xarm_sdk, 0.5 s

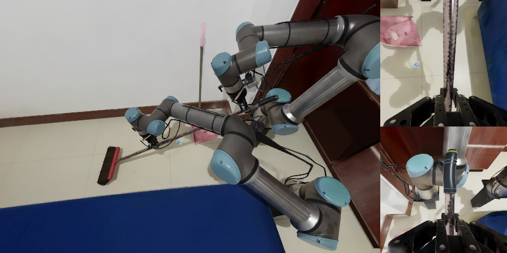R 230 -150 620, -52 7 -85, 7 100 4, 22. L 707 -173 318, -20 6 -98, 8 100 5, 22. Camera 564 330 1266, -7 -54 -84, -99 13 0
right.set_servo_cartesian([229.6, -150.4, 619.7, 177.1, -31.3, 177.3])
right.set_gripper_position(211)
left.set_servo_cartesian([707.1, -172.6, 318.0, 177.1, -12.0, 176.3])
left.set_gripper_position(209)

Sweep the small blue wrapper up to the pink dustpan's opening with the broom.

right.set_servo_cartesian([218.6, -145.6, 660.8, 176.6, -34.0, 176.4])
right.set_gripper_position(1)
left.set_servo_cartesian([681.6, -176.6, 338.7, 177.0, -14.3, 175.0])
left.set_gripper_position(0)
